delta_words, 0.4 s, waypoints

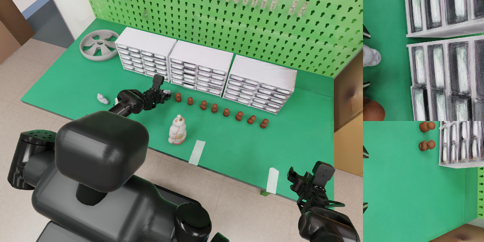R 477 846 245, 28 64 71, 93 0 -36, 53. L -93 992 764, 37 62 69, 88 0 -47, 51. Camera 1040, 0 87 50, 100 0 0

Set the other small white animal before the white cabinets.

R right 0 tipaway 0 open 1 L left 58 up 64 near 27 tipaway 0 open 41
